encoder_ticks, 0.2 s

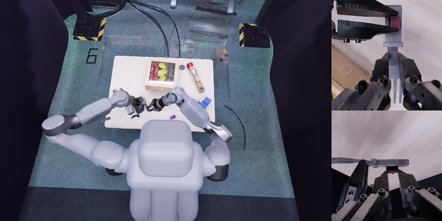R joints -31 72 -16 93 156 4 74, 374 138 79, -9 65 -75, -77 -53 -36, 15. L joints -3 -26 61 -112 30 -17 43, 411 159 79, 22 -39 -89, -34 83 -44, 13. Camera -40 0 1374, 30 1 -95, 4 -100 0
1693,2868,1862,3108,3820,2098,2893,15,2018,1755,2737,774,2384,1852,2537,13

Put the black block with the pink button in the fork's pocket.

1693,2877,1889,3054,3879,2068,2907,0,2018,1755,2737,774,2384,1853,2536,0
